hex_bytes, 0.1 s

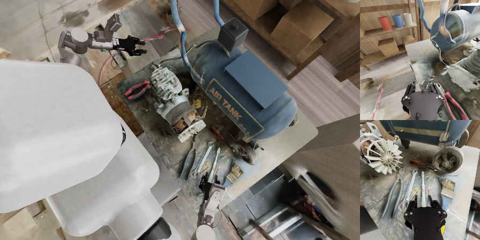R 138 869 -22, 23 59 78, 95 6 -32, 36. L -171 742 552, 86 46 21, 22 3 -98, 37. Camera 896, 0 96 27, 100 0 0

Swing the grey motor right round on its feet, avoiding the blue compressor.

8FD7EB86B9118356DE7E180A8E67F57E289682C7C6
